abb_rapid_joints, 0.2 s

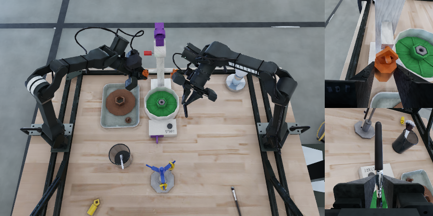R joints -34 111 97 -71 -48 63, 110 -79 198, -58 48 -66, 24 87 42, 12. L joints 49 107 73 -18 34 37, 289 92 120, 3 -75 -66, -100 -3 0, 28. Camera -294 4 1020, 42 1 -91, 0 -100 -1
T_ROB_R: MoveAbsJ [-34.4,111.3,97.2,-71.3,-48.3,62.9], vmax, fine, tool0;
T_ROB_R: g_MoveTo 11.9;
T_ROB_L: MoveAbsJ [49.5,107.5,72.9,-18.5,34.0,36.6], vmax, fine, tool0;
T_ROB_L: g_MoveTo 27.6;

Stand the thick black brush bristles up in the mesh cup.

T_ROB_R: g_MoveTo 0.0;
T_ROB_L: MoveAbsJ [49.9,107.6,69.6,-11.6,36.6,35.0], vmax, fine, tool0;
T_ROB_L: g_MoveTo 0.0;
